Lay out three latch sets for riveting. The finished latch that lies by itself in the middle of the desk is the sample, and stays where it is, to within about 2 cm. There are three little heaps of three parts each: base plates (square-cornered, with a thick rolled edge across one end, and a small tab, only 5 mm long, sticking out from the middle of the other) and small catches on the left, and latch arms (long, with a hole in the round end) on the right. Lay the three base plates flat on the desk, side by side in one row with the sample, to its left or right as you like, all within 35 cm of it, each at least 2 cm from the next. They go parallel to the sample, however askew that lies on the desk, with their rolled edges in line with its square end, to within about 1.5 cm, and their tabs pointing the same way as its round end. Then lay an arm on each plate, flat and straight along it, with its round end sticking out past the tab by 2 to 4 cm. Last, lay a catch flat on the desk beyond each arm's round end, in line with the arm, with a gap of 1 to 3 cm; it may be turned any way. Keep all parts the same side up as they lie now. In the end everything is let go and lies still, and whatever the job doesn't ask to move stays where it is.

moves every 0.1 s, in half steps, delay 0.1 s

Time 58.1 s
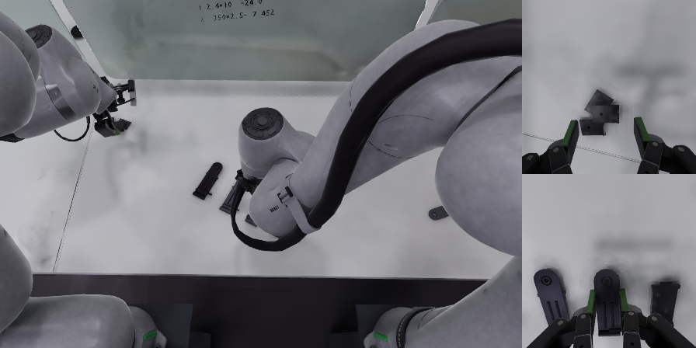C565 R501709330500600500588500453030e557554285 L398704387502599513522512403070e419560299

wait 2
R502506500
R504512500
R504512500
R504510500
R502504500500500500517
R500500500500500500517
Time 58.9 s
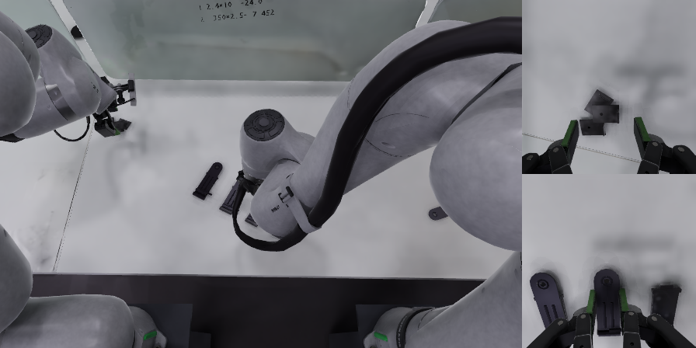C565 R501710330500600500588500453030e557555286 L398704387502599513522512403070e419560299

R500498500500500500517
R500498500500500500511
R500490498
R500482498
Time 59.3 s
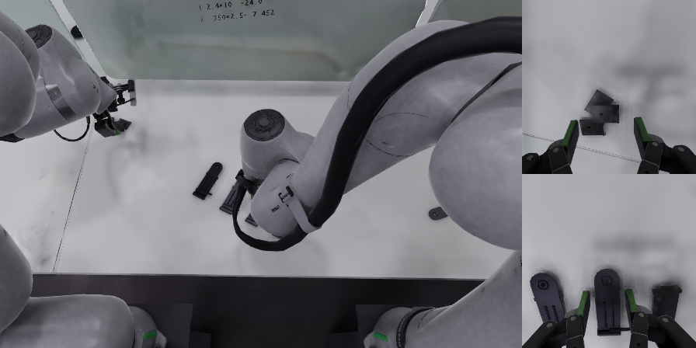C565 R501710331500600500588500453047e557555286 L398704387502599513522512403070e419560299

R500464498
R502448498
R524436496
R550430494
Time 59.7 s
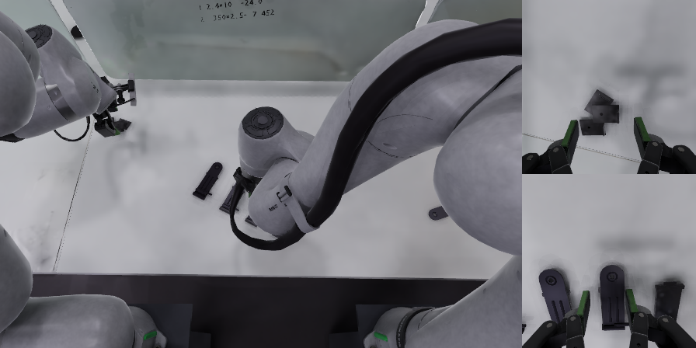C565 R499706331498600500588502452047e558553283 L398704387502599513522512403070e419560299

R598434497498502496500
R638440494498504496500
R672450498498514496507
R691456500500522496507
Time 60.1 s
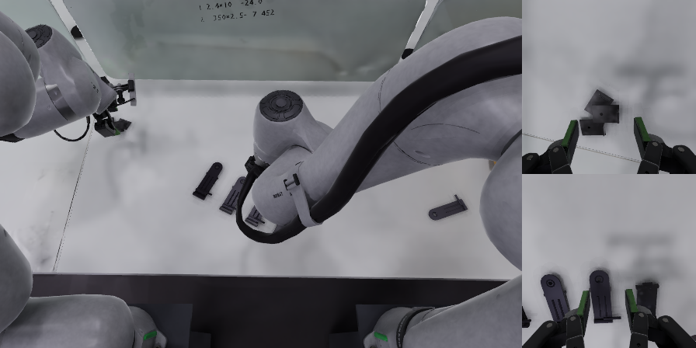C565 R512699334498600500586501448048e563549275 L398704387502599513522512403070e419560299

R699462502500532496511
R701468502500538496505
R696474496498542498508
R694478490498542498500
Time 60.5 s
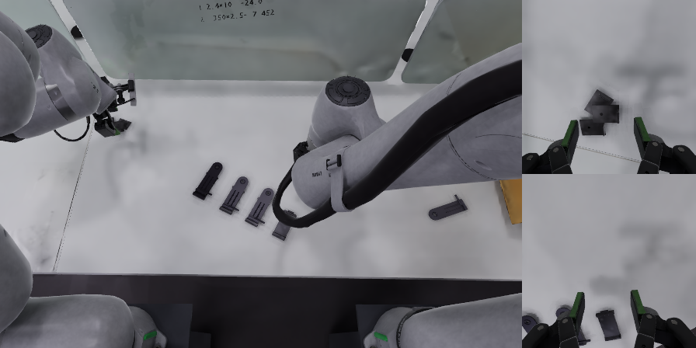C565 R540695338500600501574501432059e570545266 L398704387502599513522512403070e419560299

R689484478498544498508
R686486469498544500500
R681492455498544500506
R679494447498544500500
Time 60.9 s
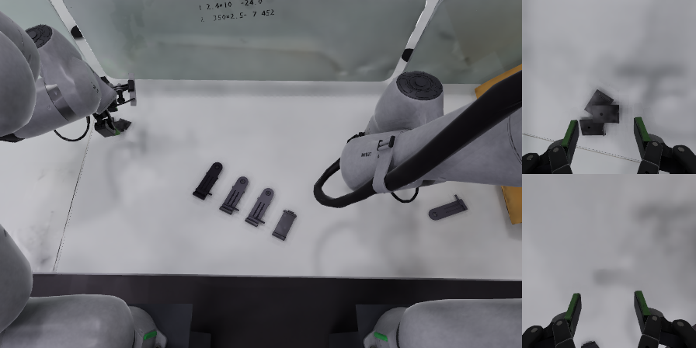C565 R568695338500600500555500416068e575544261 L398704387502599513522512403070e419560299

R676500439498540500500
R674504435500538500500
R672512438500528500500
R668520440502520500500
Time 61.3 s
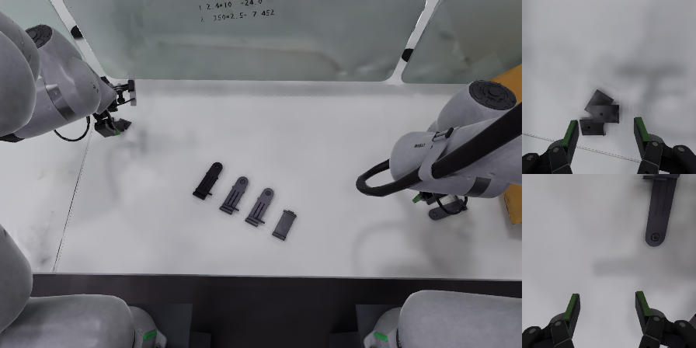C565 R595696331500600499534499406070e579543259 L398704387502599513522512403070e419560299

R645530450502510500500
R625544459
R584550472
R553552484
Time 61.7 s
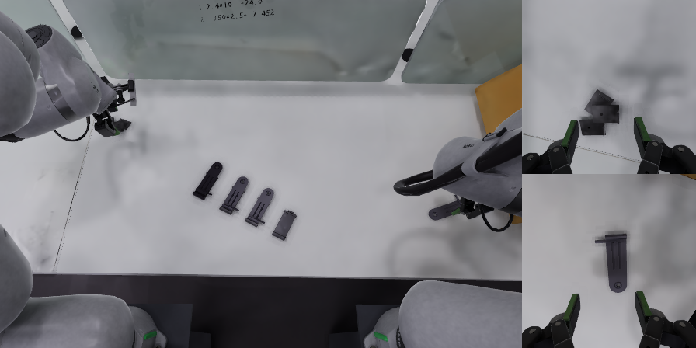C565 R615700325501600501528501404070e584544261 L398704387502599513522512403070e419560299

R528540494498494500500
R516526497
R512512497
R510504497
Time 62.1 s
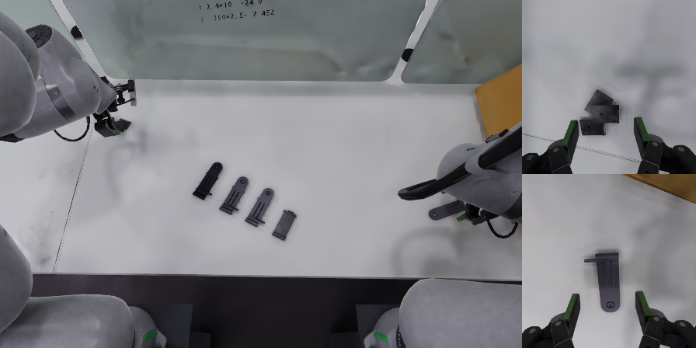C565 R618704325501600500530499404070e587546267 L398704387502599513522512403070e419560299

R508500497
R508500495
R506500496
R504500496
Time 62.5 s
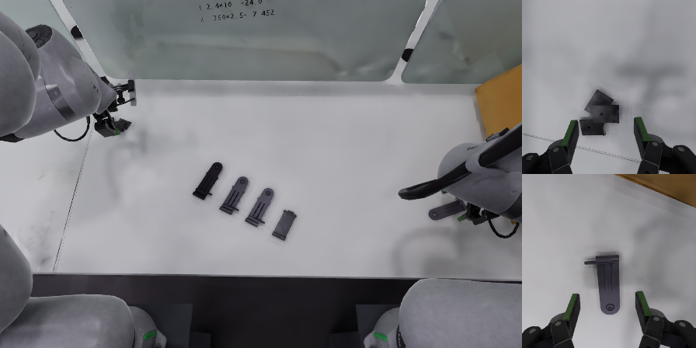C565 R619704324501600500531500405070e588546268 L398704387502599513522512403070e419560299

hold
hold
R496500500
hold
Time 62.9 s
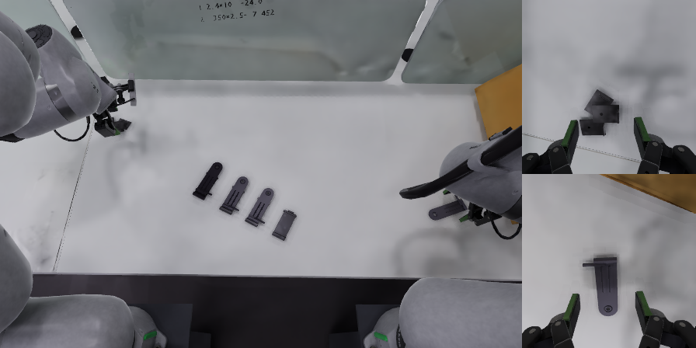C565 R619704324501600500531500405070e588546268 L398704387502599513522512403070e419560299

hold
hold
hold
R500514498498500502478 L482502507492496501500
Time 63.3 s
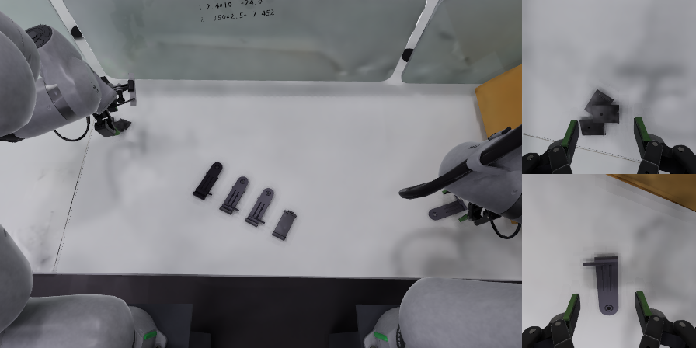C565 R619704324501600500531500405070e588546268 L398704387502599513522512403070e419560299

R500528496498500502478 L463504517484494503500
R500536498498498500480 L446506528478492504500
R502538502500498500490 L439508538474490504500
R504532504 L456514533480492501500
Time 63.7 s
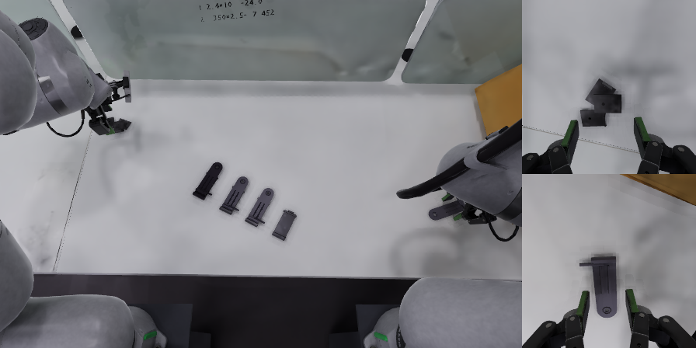C565 R618708323500600499531500405047e589547271 L392703388501600506525506403070e419561301

R504524506 L476518526486496501500
R506514506 L493518517490500501500
R505508508 L501516510492500501500
R504504506 L501520508494500500486
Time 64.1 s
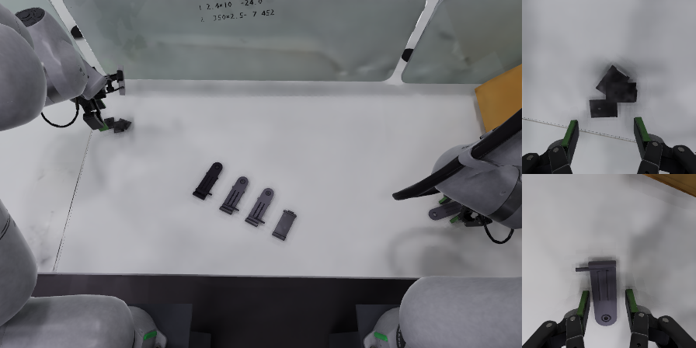C565 R618711323499600499531499405047e590548275 L389705390500600502527502404070e418565304

R504502506 L500526506494500500486
R504500506 L498532506496500500488
R504500506 L499534508
R504500504 L499528510
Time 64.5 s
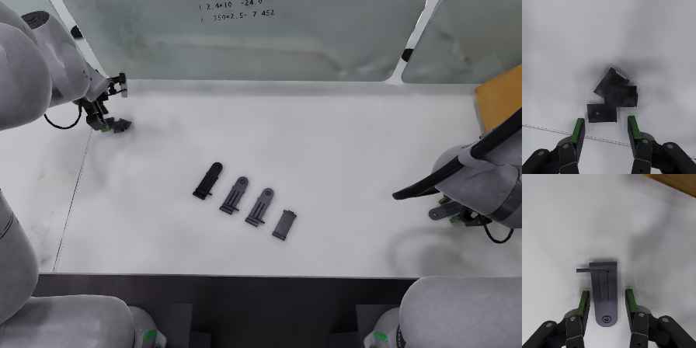C565 R618711324499600499531500405047e591549275 L389708389500600500527500404056e418566306

L499522512
L499516514
L501510514
L501506514
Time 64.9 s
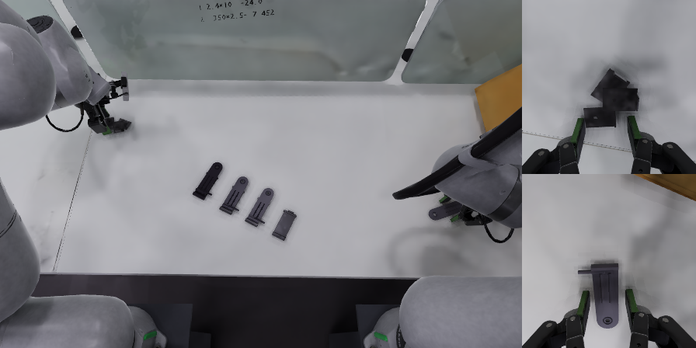C565 R619711324500600500532500405047e591549276 L389711389499600500527500404055e418567307

L501506514
L501506514
L501506514
L503506512
L503506508
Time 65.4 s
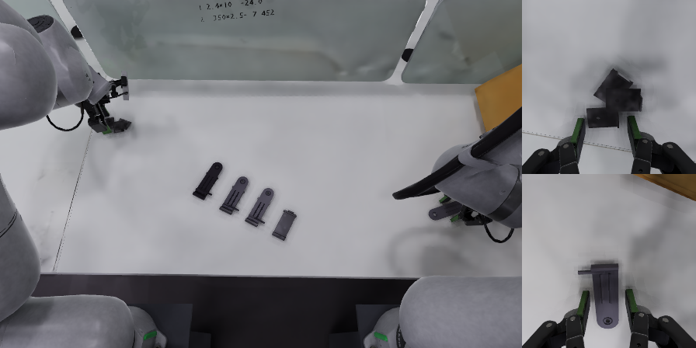C565 R619711324500600500532500405047e591549276 L389711390499600500527500404055e418568308

L504504504
L504500502
L504498500
L504498500
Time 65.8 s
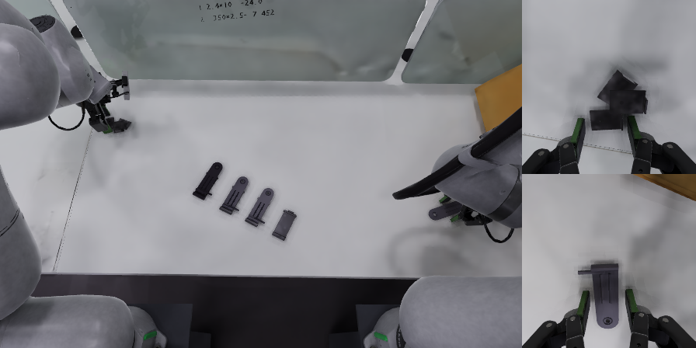C565 R619711324500600500532500405047e591549276 L389712391499600500527500404055e418569308

hold
hold
hold
hold
